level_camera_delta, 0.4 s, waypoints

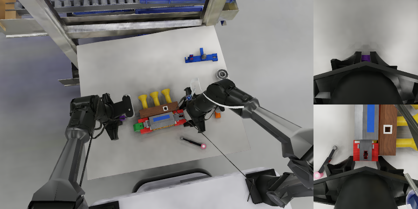R 109 726 161, -33 94 -12, -25 3 97, 50. L -137 725 147, 19 98 5, -25 0 97, 16. Camera 750, 1 96 27, 100 -1 0

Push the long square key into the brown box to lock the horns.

R486500493499500503458 L534500503500499494484
